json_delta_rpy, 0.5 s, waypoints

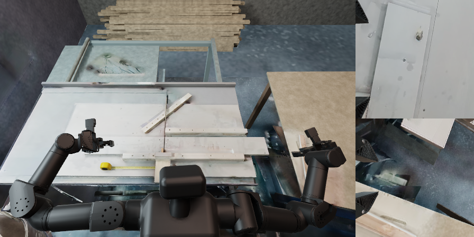R 383 -706 127, 39 7 -92, 35 -93 8, 50. L 389 446 165, 34 7 -94, 20 -98 0, 108. Camera -108 4 1191, 56 0 -83, 1 -100 0

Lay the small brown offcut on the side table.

{"right": {"position": {"x": 42.2, "y": 136.6, "z": 26.9}, "rotation": {"roll": -2.8, "pitch": 6.9, "yaw": 27.2}, "grip": 0.36}, "left": {"position": {"x": 0.3, "y": 0.1, "z": -0.2}}}
